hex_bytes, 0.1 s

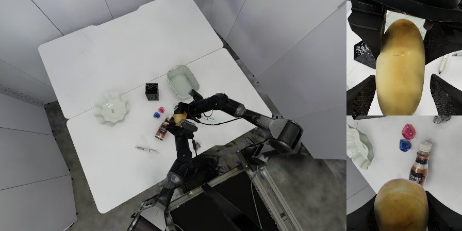R 51 729 190, -65 76 -5, 74 61 -27, 49. L 42 727 149, -6 62 79, 87 42 -26, 68. Camera 924, 2 97 24, 100 -2 0

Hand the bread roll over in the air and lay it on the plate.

800800800800800800EA07FE8047F98028077FCBDC
